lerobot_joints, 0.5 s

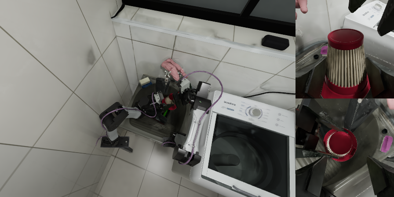R joints -20 60 74 -67 -40 -43, 240 -219 268, 65 45 -61, 59 -81 2, 79. L joints -49 103 42 71 25 -4, 259 -181 191, 27 -95 16, -96 -27 0, 73. Camera -128 -37 970, 46 2 -89, 1 -100 -2
{"right_j1.pos": -19.8, "right_j2.pos": 60.1, "right_j3.pos": 73.5, "right_j4.pos": -66.9, "right_j5.pos": -40.4, "right_j6.pos": -42.6, "right_grip.pos": 91, "left_j1.pos": -48.8, "left_j2.pos": 102.9, "left_j3.pos": 41.9, "left_j4.pos": 71.0, "left_j5.pos": 25.0, "left_j6.pos": -3.9, "left_grip.pos": 84}

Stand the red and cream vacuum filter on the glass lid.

{"right_j1.pos": -19.8, "right_j2.pos": 59.3, "right_j3.pos": 75.5, "right_j4.pos": -69.9, "right_j5.pos": -43.3, "right_j6.pos": -42.3, "right_grip.pos": 91, "left_j1.pos": -48.8, "left_j2.pos": 102.8, "left_j3.pos": 42.0, "left_j4.pos": 70.6, "left_j5.pos": 24.9, "left_j6.pos": -4.2, "left_grip.pos": 46}
